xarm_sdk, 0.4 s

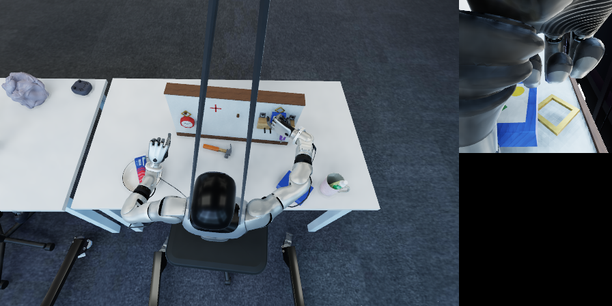R 446 -219 248, 86 1 -51, -1 100 -1, 68, tips -34 54 135, -32 140 129, -32 75 77, -47 78 73, -57 81 60. L 311 236 219, 93 -34 -17, 10 -22 97, 35, tips 12 74 133, 10 121 131, 14 81 76, 29 84 75, 42 84 66. Camera -196 -47 1057, 48 3 -88, 9 -100 2
right.set_servo_cartesian([445.6, -219.2, 248.5, -179.4, 59.4, -178.8])
right.set_gripper_position(692)
right.move_thumb(-33.8, 53.8, 135.0)
right.move_index(-31.5, 139.8, 129.2)
right.move_middle(-32.4, 75.1, 77.3)
right.move_ring(-47.2, 78.0, 73.1)
right.move_little(-57.0, 80.8, 60.0)
left.set_servo_cartesian([310.7, 236.4, 219.0, 100.0, -9.8, 68.3])
left.set_gripper_position(345)
left.move_thumb(12.4, 73.6, 132.6)
left.move_index(10.3, 121.3, 130.9)
left.move_middle(13.9, 81.5, 76.4)
left.move_ring(29.1, 83.9, 74.8)
left.move_little(42.4, 84.5, 66.2)

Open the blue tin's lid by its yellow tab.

right.set_servo_cartesian([437.2, -218.3, 251.4, -179.5, 59.3, -178.8])
right.set_gripper_position(756)
right.move_thumb(-33.3, 52.6, 135.1)
right.move_index(-30.9, 141.3, 128.8)
right.move_little(-57.0, 80.8, 59.9)
left.set_servo_cartesian([310.8, 236.6, 219.1, 100.0, -9.7, 68.3])
left.set_gripper_position(359)
left.move_thumb(12.7, 74.5, 132.3)
left.move_index(10.5, 120.5, 130.8)
